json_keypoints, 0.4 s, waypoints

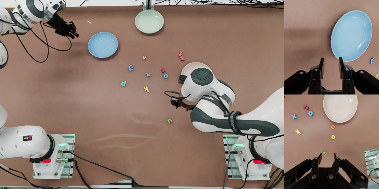R 187 -159 153, -2 0 -100, -28 -96 0, 49. L 641 451 137, -2 -43 -90, 0 -90 43, 31. Camera -50 26 1044, 33 2 -94, 0 -100 -2
{"right": {"points": [188.7, -159.4, 272.9, 196.4, -126.4, 152.8, 177.2, -192.3, 153.0]}, "left": {"points": [643.8, 502.7, 245.1, 641.2, 427.8, 148.0, 641.0, 474.1, 125.8]}}

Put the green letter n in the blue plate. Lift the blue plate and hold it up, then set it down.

{"right": {"points": [147.8, -112.5, 196.5, 158.2, -81.8, 76.7, 137.8, -142.1, 76.3]}, "left": {"points": [657.1, 484.7, 190.3, 655.7, 406.5, 95.8, 656.2, 452.0, 72.1]}}
